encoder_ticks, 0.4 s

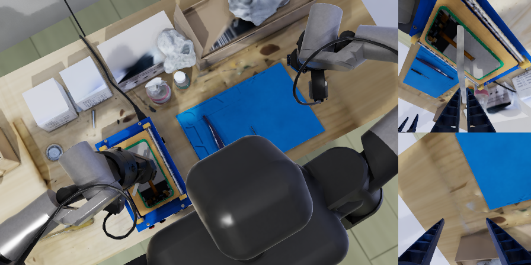R joints -72 -101 85 -123 101 -70 -19, 274 -406 148, 0 -21 -98, 42 89 -19, 69. L joints -57 68 -47 -139 -100 -77 58, 265 93 198, 6 -30 -95, 76 63 -15, 8. Camera 77 45 1381, 15 -8 -99, -49 -87 0
1226,895,3020,644,3194,1253,1829,69,1405,2823,1514,463,914,1177,2702,8

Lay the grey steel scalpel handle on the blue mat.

1226,895,3020,644,3194,1253,1829,70,1307,2668,1377,575,871,1261,2476,0
